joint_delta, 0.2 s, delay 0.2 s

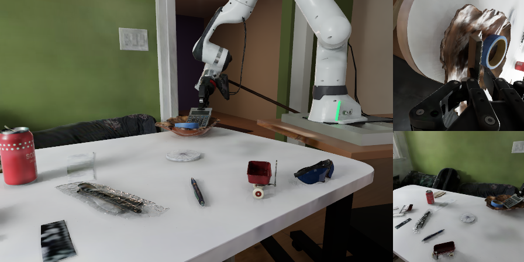R joints -37 31 -10 -119 62 113 -62, 457 -248 95, 39 66 -64, 33 55 77, 19. Camera 769 948 239, -23 -95 -20, -97 24 0

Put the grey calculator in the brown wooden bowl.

R492504493508491489498509
